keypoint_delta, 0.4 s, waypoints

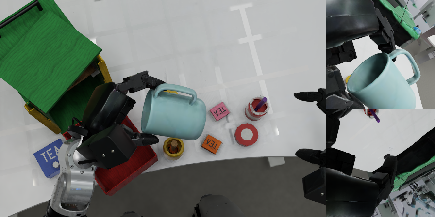R 231 729 149, -68 68 29, -9 -47 88, 88, tips -14 35 130, -13 136 128, -47 46 60. L -7 720 168, 88 48 -2, -19 30 -93, 75, tips -4 -40 129, -5 -129 136, -43 -44 60. Camera 951, 0 97 24, 100 0 0

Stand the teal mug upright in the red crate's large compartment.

R515536476499503503549526526t500501500i500499500m500500500 L496468485402581561408610474t500500500
